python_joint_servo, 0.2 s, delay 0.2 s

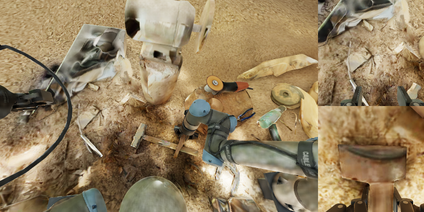R joints -27 -125 -117 -30 103 89, 298 -64 18, -21 5 -98, -44 -90 5, 34. L joints -70 -52 -122 -74 82 6, 358 435 441, 41 -2 -91, 18 -98 10, 52. Camera 166 129 796, 41 -8 -91, -9 -99 5
right.servo_j([-0.467, -2.179, -2.045, -0.527, 1.801, 1.554])
right.gripper.move(0.034)
left.servo_j([-1.228, -0.912, -2.137, -1.297, 1.437, 0.105])
left.gripper.move(0.052)

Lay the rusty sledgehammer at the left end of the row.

right.servo_j([-0.477, -2.007, -2.044, -0.662, 1.760, 1.446])
right.gripper.move(0.000)
left.servo_j([-1.615, -1.070, -2.239, -1.143, 1.565, -0.544])
